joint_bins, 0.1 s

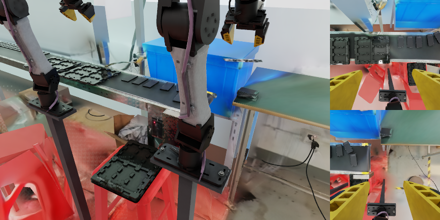R joints -8 76 91 -79 -4 -9, 279 -336 292, 45 1 -89, 4 -100 1, 64. L joints 13 77 97 -83 5 10, 271 359 310, 46 2 -89, 3 -100 0, 94. Camera -407 -476 439, 74 45 -50, 52 -86 0

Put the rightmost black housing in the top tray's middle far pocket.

138 126 117 137 131 135 172 128 128 128 128 128 128 255
